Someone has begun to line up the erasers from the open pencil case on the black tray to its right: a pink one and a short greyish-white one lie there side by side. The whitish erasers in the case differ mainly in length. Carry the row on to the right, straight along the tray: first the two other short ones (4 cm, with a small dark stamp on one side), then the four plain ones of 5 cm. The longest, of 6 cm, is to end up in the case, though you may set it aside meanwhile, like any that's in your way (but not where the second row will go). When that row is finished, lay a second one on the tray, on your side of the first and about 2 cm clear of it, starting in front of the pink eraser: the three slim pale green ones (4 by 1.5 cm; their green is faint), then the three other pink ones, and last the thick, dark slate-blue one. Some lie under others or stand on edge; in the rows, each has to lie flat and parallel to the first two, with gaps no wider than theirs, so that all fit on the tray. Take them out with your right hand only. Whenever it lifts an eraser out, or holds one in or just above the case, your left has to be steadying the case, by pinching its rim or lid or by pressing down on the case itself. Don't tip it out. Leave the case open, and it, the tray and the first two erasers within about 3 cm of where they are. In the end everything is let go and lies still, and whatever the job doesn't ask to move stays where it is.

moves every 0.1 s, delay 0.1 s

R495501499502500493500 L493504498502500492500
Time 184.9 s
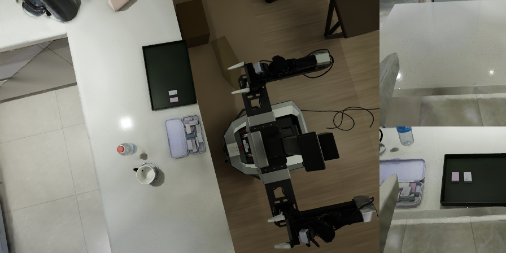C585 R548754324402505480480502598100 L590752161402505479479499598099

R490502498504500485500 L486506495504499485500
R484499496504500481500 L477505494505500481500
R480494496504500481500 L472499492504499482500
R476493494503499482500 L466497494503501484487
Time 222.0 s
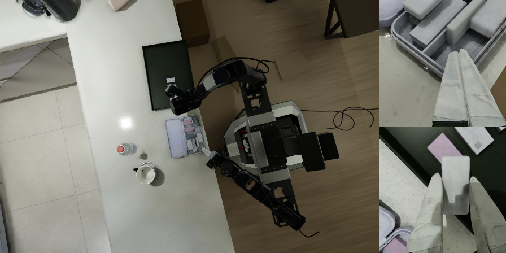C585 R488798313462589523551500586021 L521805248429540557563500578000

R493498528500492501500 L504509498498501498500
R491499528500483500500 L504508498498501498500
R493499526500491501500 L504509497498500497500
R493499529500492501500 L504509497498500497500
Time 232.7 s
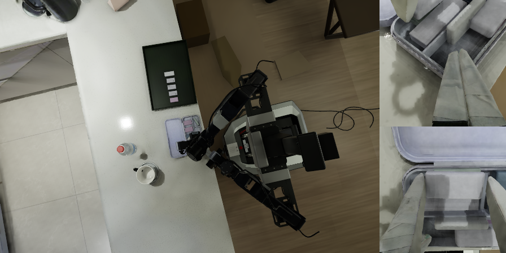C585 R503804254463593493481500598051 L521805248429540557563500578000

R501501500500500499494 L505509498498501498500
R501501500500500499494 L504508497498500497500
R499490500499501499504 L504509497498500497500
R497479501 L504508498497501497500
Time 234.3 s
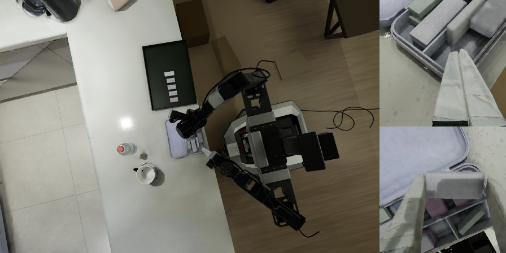C585 R495796285464593510530501595050 L521805248429540557563500578000

R492500535500514500500 L504508498498500498500
R491500536500515500500 L505509498498501497500
R493500533501513499500 L505509498498501497500
R492499535501513499500 L504508498498500498500
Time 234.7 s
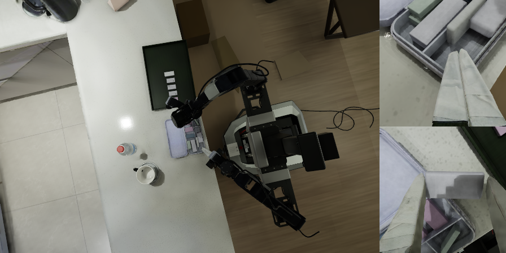C585 R491796298467593517548501588050 L521805248429540557563500578000

R490499536500514500500 L504508497498500498500
R490499532500513501500 L505508498498501498500
R491499534500514500500 L505509498498501498500
R491499535500515500500 L504509498498501497500
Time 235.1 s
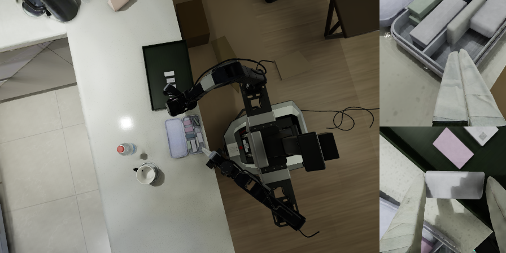C585 R488796311471593523563501578050 L521805248429540557563500578000

R491500532500513500500 L504508498498501497500
R491500534500513500500 L504508498498500497500
R490500536500515500500 L504508498498500498500
R491500533500513500500 L504508498498501498500
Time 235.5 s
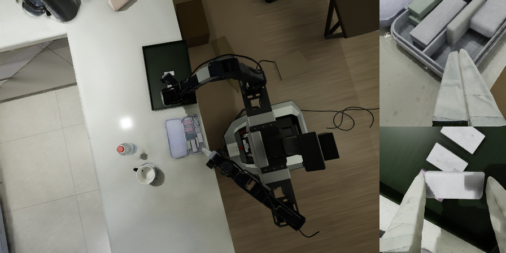C585 R485796323475593528576501565050 L521805248429540557563500578000

R491500533500513500500 L505508498498501498500
R491500535500515500500 L504509497498500498500
R491500533500513500500 L504508498498501497500
R491502534500513500500 L504508498498501497500
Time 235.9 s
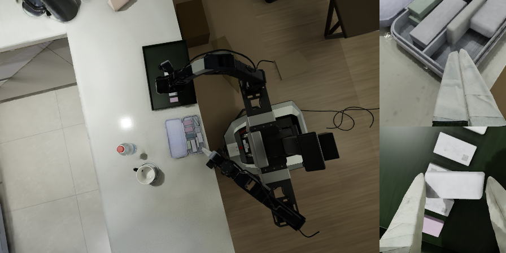C585 R481796336481593532587501549050 L521805248429540557563500578000

R491503534500514500500 L504509498498500497500
R491504532500513500500 L504508498498500498500
R493506528500512500500 L504508498498501498500
R494507522500510500500 L505509498498501497500
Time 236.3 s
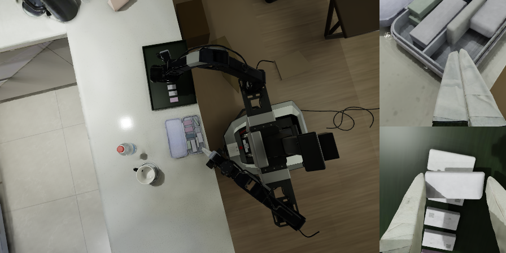C585 R478797348487593535595501532050 L521805248429540557563500578000

R495507518500507499500 L504508498498500498500
R496506514500506499500 L504508498498501498500
R497504512500505500500 L505509498498501497500
R499502507 L504509498498500498500
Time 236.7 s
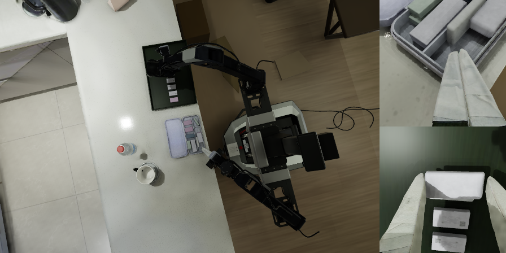C585 R476800354491593536597500523050 L521805248429540557563500578000

R500503506500503500500 L504508498498500498500
R499505505500503500500 L504508498498501497500
R499507506500503500500 L505508498498501497500
R500507506500503500500 L504508498498500498500
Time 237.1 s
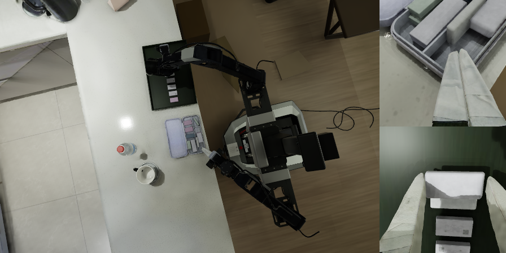C585 R476801356492593536598501519050 L521805248429540557563500578000

R500506506501504500500 L504508498498501498500
R499503505 L504508498498501498500
R499501502 L504508497498500498500
L504509498498500498500
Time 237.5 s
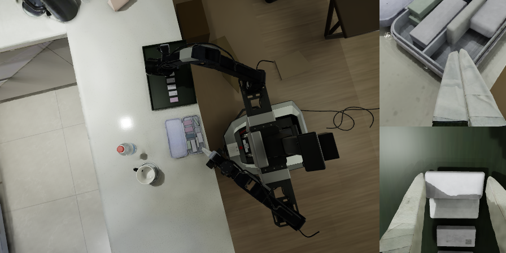C585 R475803357494593537599500516050 L521805248429540557563500578000

L504509498498501497500
L505508498498501497500
R501499502 L504508498498500498500
L504508498498501498500
L504508498498501497500
L504509498498500497500
L504509498498500497500
R501505500497499499500 L504508498498501498500
R501510500495498497500 L504508498498501498500
R501511500495498498500 L504508497498500498500
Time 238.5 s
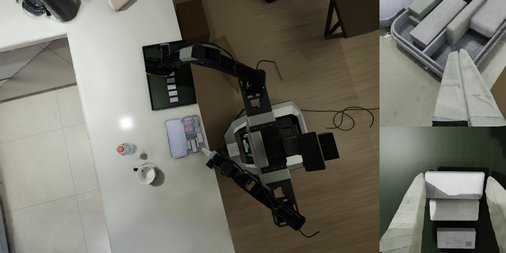C585 R475804358494593536599500516050 L521806248429540557563500578000

R500511499497499499500 L504509497498500497500
R500507497 L504509498498501497500
R500506497 L504508498498501498500
R500504497498499500514 L504508498498500498500
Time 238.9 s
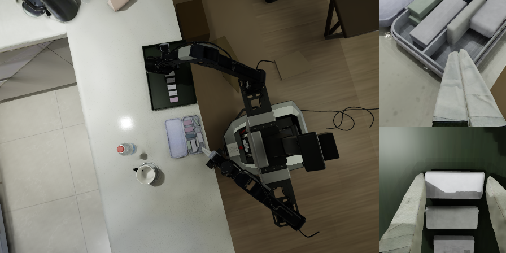C585 R476807359496594534599499516050 L521805248429540557563500578000

R500503497498499500507 L504509497498500497500
R500502497 L504508498498501497500
R500502497 L504508498498501498500
R500502497 L504508497498500498500
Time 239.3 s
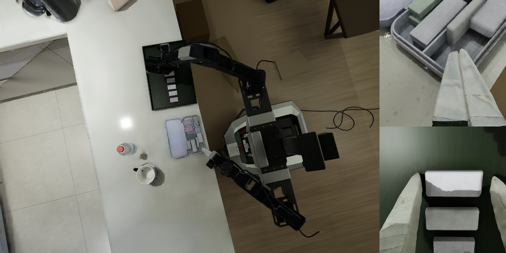C585 R476807359495594534599499516058 L521806248429540557563500578000

R500502497 L504508498498500498500
R500502497 L504509498498501497500
R498488497498498500500 L505509498498501497500
R496474496498497500500 L504508498498500498500
R501469484499490501509 L504508498498501498500
R506469470500483502509 L504509498498501498500
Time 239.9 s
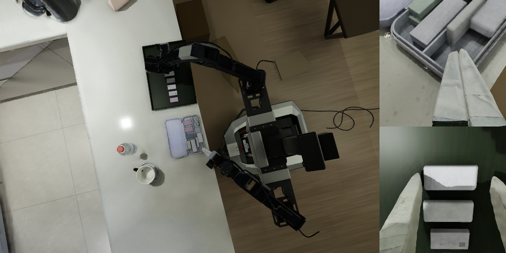C585 R476803358496594533598497520059 L521805248429540557563500578000

R515481460499481501506 L504509497498500497500
R518493459499482500500 L504509498498500497500
R517499468499487500500 L504508498498501498500
R517501469499487499493 L504508498498501498500
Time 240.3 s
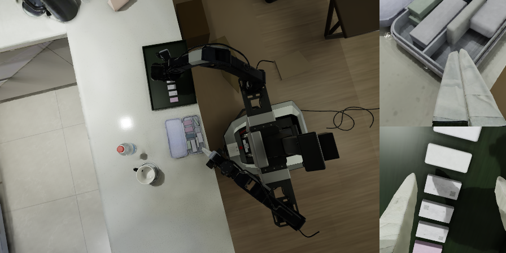C585 R480795345486594531591500542066 L521805248429540557563500578000

R516500467499485500493 L504509498498500497500
R515500468499486500500 L504508498498500497500
R515500466499486501500 L504508498498501498500
R515501465499485501500 L504508498498501498500
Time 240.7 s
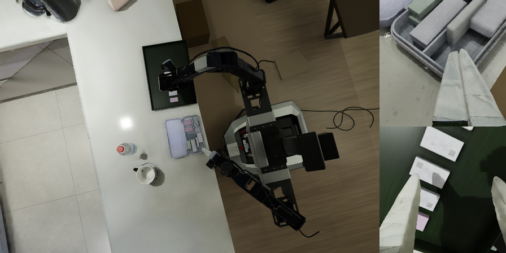C585 R486796334481594529582499558060 L521806248429540557563500578000

R514500469499486500500 L504509498498501497500
R514500468499486500500 L504508498498500497500
R515500465499485500500 L504508498498500498500
R514500469500486500500 L504508498498501498500
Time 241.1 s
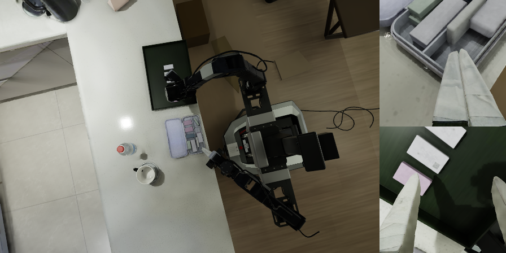C585 R491796323475594524569500572060 L521806248429540557563500578000

R514500468499486500500 L505508498498501498500
R515500466499485500500 L504509497498500497500
R513500470499486500500 L504509498498500497500
R514501468499486500500 L504508498498501498500
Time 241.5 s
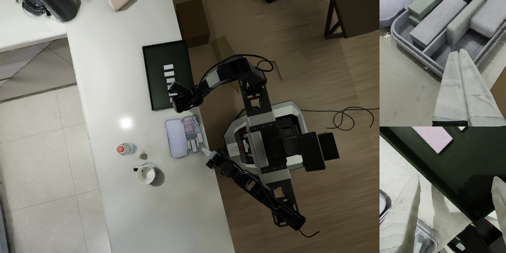C585 R496796311471594519554500584060 L521805248429540557563500578000

R515501465500485500500 L505508498498501498500
R514500469500486500500 L504509498498500497500
R514499469499486501500 L504509498498500497500
R515499467499485501500 L504508498498501498500
